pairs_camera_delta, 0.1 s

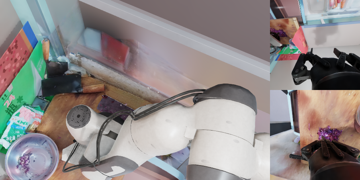R -137 211 1212, 4 41 91, -94 -29 17, 0. L -255 513 702, -45 17 88, -47 79 -39, 88. Camera 1250, 0 -41 -91

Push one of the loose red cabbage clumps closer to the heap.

R: position x=+28 y=+19 z=-18 rotation rx=+0.0 ry=-2.0 rz=+0.1 grip=+1
